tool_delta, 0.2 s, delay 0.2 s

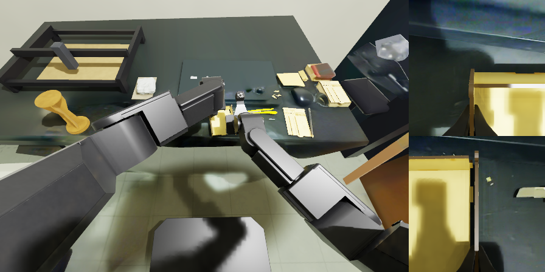R 120 526 374, -6 81 58, 100 1 9, 2. L 23 528 417, -1 99 12, 100 -1 10, 2. Base. Camera 546, 0 86 52, 100 0 0

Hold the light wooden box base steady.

R499499501500500499522 L498499502501499500498
